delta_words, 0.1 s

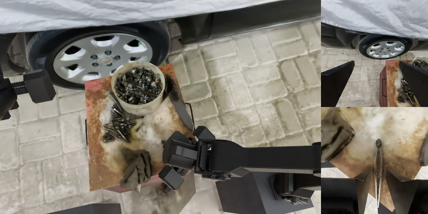R 54 744 137, -32 91 27, 65 0 76, 25. L -319 489 252, -14 66 74, 98 -2 20, 86. Camera 759, 0 93 36, 100 0 0

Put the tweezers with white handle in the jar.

R close 2 L right 0
